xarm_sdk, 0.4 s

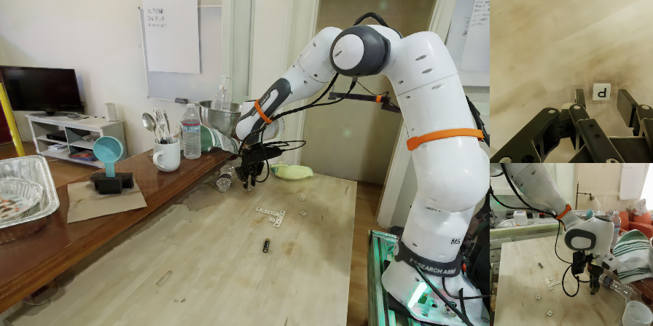R 562 -265 26, 0 -1 -100, 47 88 -1, 39. Camera 224 637 525, 34 -86 -39, -92 -39 4
arm.set_servo_cartesian([562.2, -264.8, 26.0, -179.4, 0.2, 152.0])
arm.set_gripper_position(375)

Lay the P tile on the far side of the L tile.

arm.set_servo_cartesian([564.5, -263.3, 25.0, -180.1, -0.4, 152.4])
arm.set_gripper_position(368)
